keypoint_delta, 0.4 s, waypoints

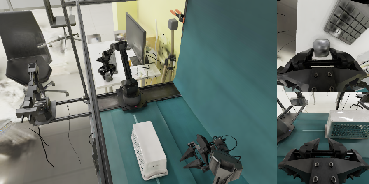R 227 919 542, -86 44 -25, -28 0 96, 33. L -271 1017 1434, -2 100 0, 80 2 60, 66. Camera 1009, 0 64 77, 100 0 0

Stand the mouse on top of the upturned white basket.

R500500500502501496499501504 L509430482469499472535501520
